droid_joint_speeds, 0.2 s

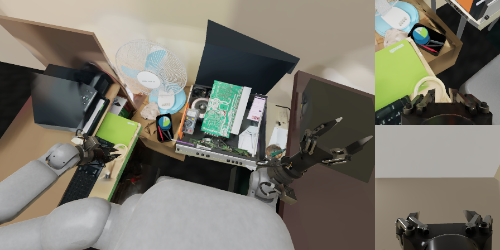R joints -76 81 37 139 8 27 23, 333 -345 620, 43 -33 84, -18 -94 -28, 88. L joints -19 28 85 -125 -46 29 26, 237 384 85, 33 -26 -91, -60 -80 1, 27. Camera 100 -7 1028, 36 8 -93, 23 -97 0

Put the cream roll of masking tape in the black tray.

[0.00, 0.00, 0.00, 0.00, 0.00, 0.00, 0.00, 0.00, 0.42, -0.02, -0.25, -0.06, -0.04, -0.05, -0.14, 0.70]
